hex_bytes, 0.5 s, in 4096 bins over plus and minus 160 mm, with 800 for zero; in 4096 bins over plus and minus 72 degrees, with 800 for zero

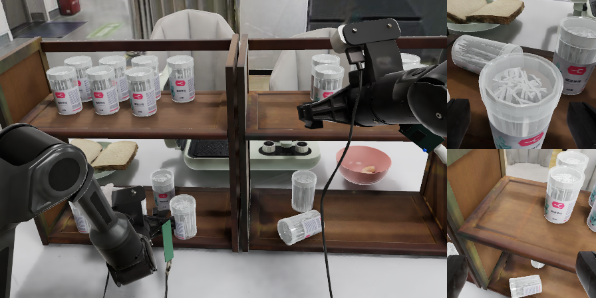R 154 249 542, -25 44 86, 96 -1 28, 83. L -200 541 667, -20 34 92, 98 1 21, 71. Camera 604, -2 50 86, 100 3 0

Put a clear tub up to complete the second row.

8008008008008008000047F880382E80A8017FE243
